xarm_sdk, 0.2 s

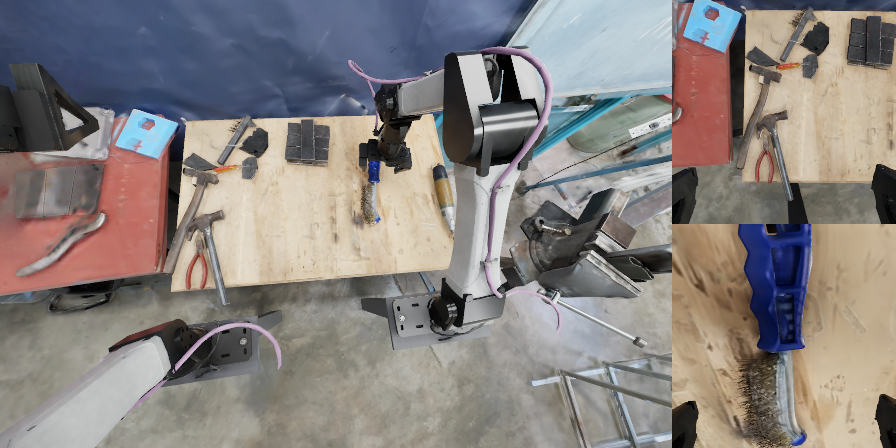R 395 -211 83, -10 1 -99, -17 -99 0, 90. L 270 276 497, 48 -3 -88, -2 -100 2, 90. Camera 63 2 741, 26 -9 -96, -13 -99 6
right.set_servo_cartesian([394.7, -211.1, 82.9, 179.9, 5.7, -9.9])
right.set_gripper_position(850)
left.set_servo_cartesian([270.3, 276.2, 497.2, 178.6, -28.5, -0.3])
left.set_gripper_position(850)

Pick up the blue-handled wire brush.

right.set_servo_cartesian([396.9, -211.1, 74.0, 179.9, 5.6, -9.8])
right.set_gripper_position(727)
